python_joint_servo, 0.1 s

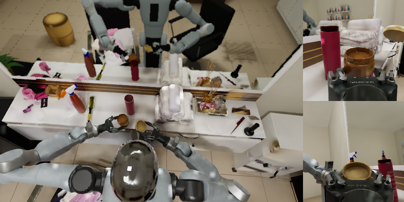R joints -67 38 -10 122 48 16 -21, 344 29 169, 40 89 23, 92 -38 -12, 75. L joints 149 1 -72 -114 -66 -24 24, 410 153 85, 49 -85 -21, -87 -50 0, 75. Camera -103 -40 1176, 53 1 -85, 6 -100 2
right.servo_j([-1.164, 0.661, -0.175, 2.124, 0.830, 0.275, -0.375])
right.gripper.move(0.075)
left.servo_j([2.598, 0.011, -1.253, -1.985, -1.146, -0.411, 0.425])
left.gripper.move(0.075)

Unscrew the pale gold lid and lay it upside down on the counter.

right.servo_j([-1.170, 0.702, -0.199, 2.143, 0.749, 0.192, -0.238])
right.gripper.move(0.034)
left.servo_j([2.608, -0.010, -1.243, -2.001, -1.138, -0.415, 0.348])
left.gripper.move(0.034)
